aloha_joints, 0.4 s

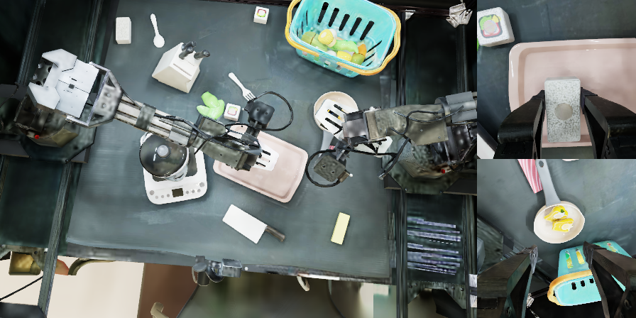R joints 11 -19 34 -14 79 -46, 10 -230 174, 26 -2 -97, 47 88 10, 50. L joints -11 33 -9 23 64 -92, -24 -26 45, 32 -10 -94, -33 -94 -1, 36. Camera -247 -15 953, 21 1 -98, 9 -100 1
[-0.190, 0.572, -0.156, 0.396, 1.125, -1.610, 0.51, 0.195, -0.335, 0.589, -0.249, 1.378, -0.801, 0.70]

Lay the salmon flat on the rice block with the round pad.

[-0.191, 0.577, -0.153, 0.398, 1.124, -1.612, 0.00, 0.432, -0.223, 0.631, -0.271, 1.330, -0.790, 0.68]
